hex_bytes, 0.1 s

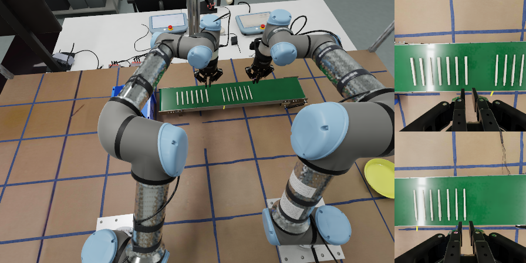R 272 755 675, 0 100 0, 100 0 9, 15. L 37 755 655, -1 100 -1, 99 1 10, 16. Camera 946, -2 89 46, 100 2 0

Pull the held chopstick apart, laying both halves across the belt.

7FE802806800800800D5A800800800800800800D19
